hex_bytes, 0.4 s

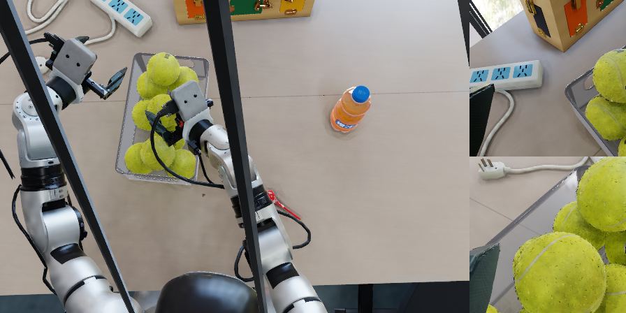R -129 816 320, -66 37 66, 75 25 61, 76. L -231 740 380, 45 42 78, 78 23 -58, 82. Camera 932, 0 97 26, 100 0 0

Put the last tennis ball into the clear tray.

97F8325EA8F68FE759000800800800800800800000
